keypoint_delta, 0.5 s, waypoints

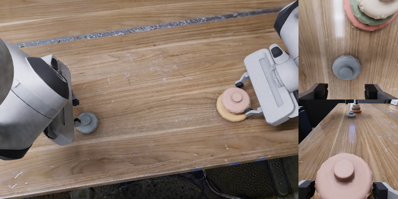R 255 751 415, -73 67 -13, -17 1 99, 71. L -185 719 358, 37 93 6, -17 0 99, 46. Camera 797, 0 88 48, 100 0 0

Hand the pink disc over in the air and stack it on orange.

R500512499500500506501499496 L517539501499501505500501496
